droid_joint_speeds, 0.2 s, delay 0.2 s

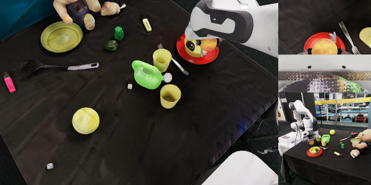R joints -13 10 -21 -118 7 129 42, 488 -315 130, 2 0 -100, 56 83 1, 64. Camera 244 245 761, 35 -30 -89, -64 -77 1

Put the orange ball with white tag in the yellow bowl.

[-0.07, 0.22, 0.04, 0.20, 0.07, 0.00, -0.07, 0.27]
